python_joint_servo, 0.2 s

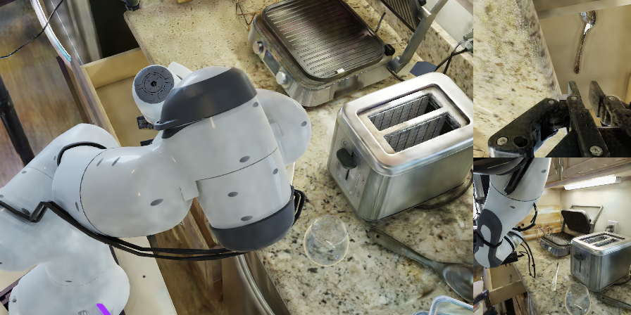R joints -56 51 71 -157 -124 156 43, 273 298 33, 18 45 -88, -97 22 -8, 17. Camera 47 -547 1052, 25 55 -80, 91 -42 0
arm.servo_j([-0.983, 0.888, 1.238, -2.736, -2.156, 2.730, 0.750])
arm.gripper.move(0.017)

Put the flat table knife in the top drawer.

arm.servo_j([-1.042, 0.751, 1.265, -2.713, -1.955, 2.817, 0.623])
